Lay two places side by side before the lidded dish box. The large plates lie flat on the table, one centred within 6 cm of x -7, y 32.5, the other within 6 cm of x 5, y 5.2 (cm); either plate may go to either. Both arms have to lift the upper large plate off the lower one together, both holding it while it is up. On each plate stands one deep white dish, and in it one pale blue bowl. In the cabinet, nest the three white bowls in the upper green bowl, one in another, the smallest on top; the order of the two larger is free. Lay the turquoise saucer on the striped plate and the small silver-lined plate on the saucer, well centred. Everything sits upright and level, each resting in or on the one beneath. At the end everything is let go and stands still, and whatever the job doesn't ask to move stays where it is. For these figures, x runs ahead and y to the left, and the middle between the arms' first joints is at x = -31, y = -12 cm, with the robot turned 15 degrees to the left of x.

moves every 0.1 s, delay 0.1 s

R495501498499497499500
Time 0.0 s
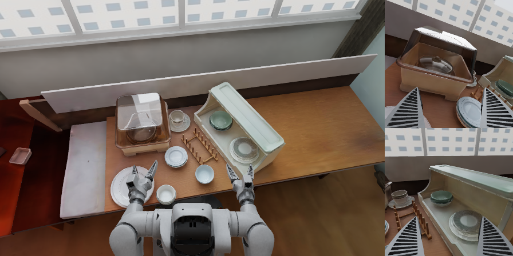C557 R569796383501533594600499499119e549758219 L441797382502534594594468510119e455759218

R491501496499494498500
R481503492497488495489
R473503489496483494489
R467504487495480493486
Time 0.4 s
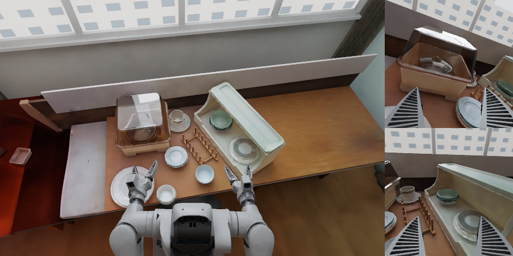C557 R563797380489537592599494514107e555758218 L441797382502534594594468510119e455759218

R466505486495480492492
R465505486495479492488
R466505486495479493492
R466504487496479493487e547507512
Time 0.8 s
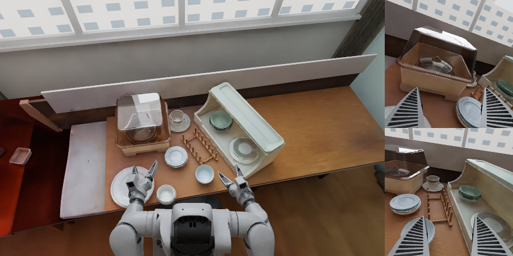C557 R550799374468545583589485542090e569759219 L441797382502534594594468510119e455759218

R466503487496479492491e550509517
R465503486495479492487
R465502487496479492492
R466502488497479492488
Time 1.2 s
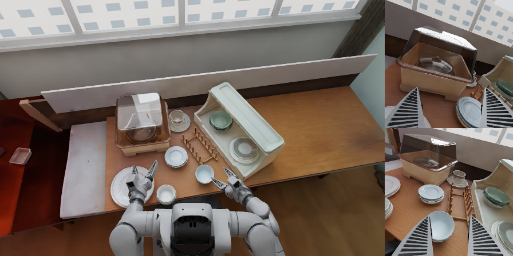C557 R537801369451555568572481567071e588764229 L441797382502534594594468510119e455759218

R466503488496479492492
R465504488496480492489e552515559
R465505488497480492493e549511566
R463508487498481492491
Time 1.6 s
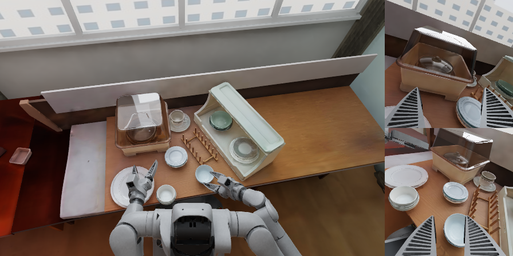C557 R522803362440564549549480585056e605770250 L441797382502534594594468510119e455759218

R461511486498482492495
R460512487499484492495
R460512489500485493500
R459513492501486493500e500511598
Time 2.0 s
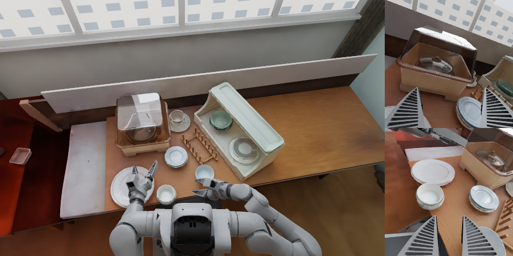C557 R504810351436571528525484596048e613775280 L441797382502534594594468510119e455759218

R458513496502487493500e483515601
R453517497503487493500e477504608
R446518495503486493500e466493617
R446519496504487493500e458486611
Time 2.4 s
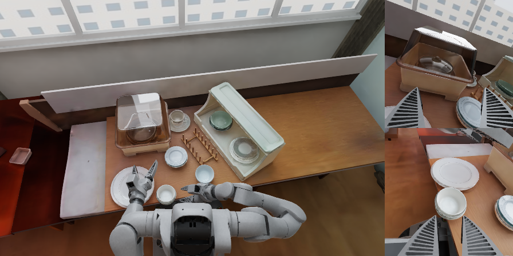C557 R486818343435575515509488599048e607779311 L441797382502534594594468510119e455759218

R447521496504487492500e448487598
R454518499504488493500e449489575
R461511502504490495500e455492552
R474502504503495499500
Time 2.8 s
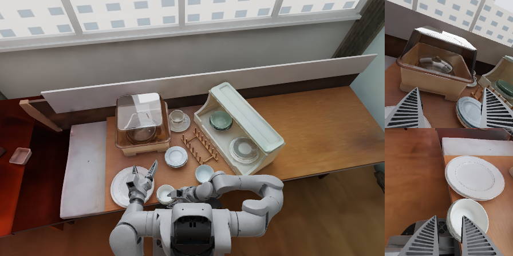C557 R470826339441580506493487599048e593777335 L441797382502534594594468510119e455759218

R485500501501497500500
R493501500e496493510
R497500500e500493507
R499498503
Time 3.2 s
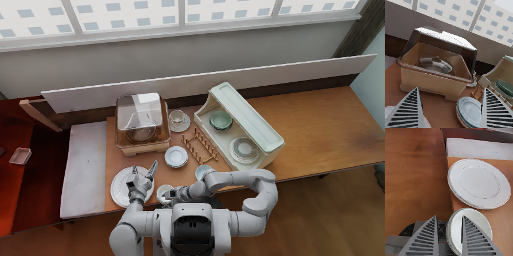C557 R466826338440580505490486599048e588776341 L441797382502534594594468510119e455759218

R500499502
hold
hold
hold
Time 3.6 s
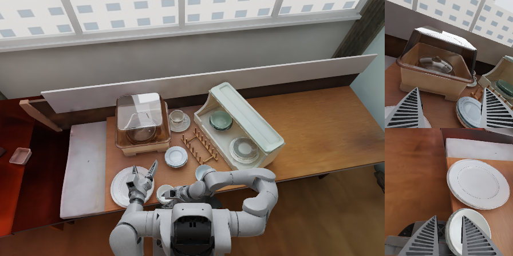C557 R466826338440580505490486599048e589775341 L441797382502534594594468510119e455759218

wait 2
R500512501
R500524501
R501519500
R501515500e509489505
R501517500e509487507
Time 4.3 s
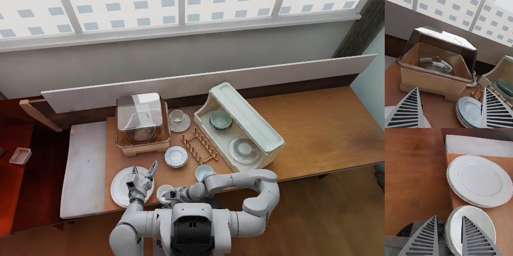C557 R466834337441580504490487599048e592774340 L441797382502534594594468510119e455759218

R500514507
R500511505
R500510500
R501509499
